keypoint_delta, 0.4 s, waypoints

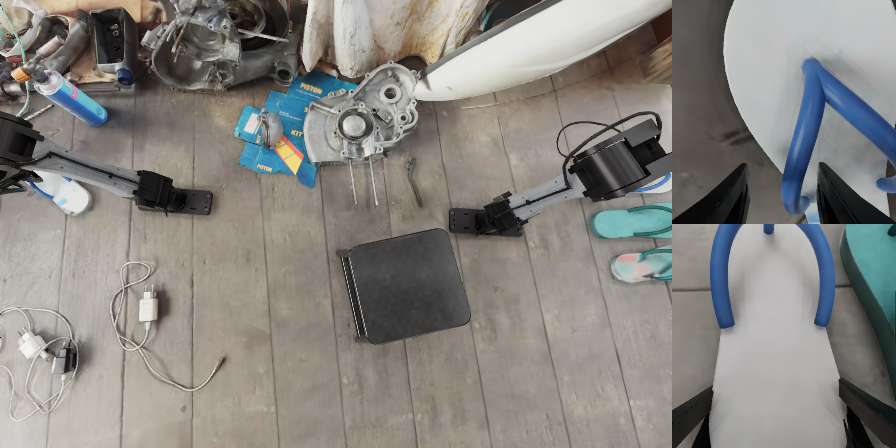R 774 868 292, 76 65 6, 8 -1 -100, 75. L -837 844 278, 0 100 0, 84 0 54, 45. Camera 890, 0 98 19, 100 0 0

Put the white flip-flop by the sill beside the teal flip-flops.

R498501498503502460496502540 L505508500510499501501501498
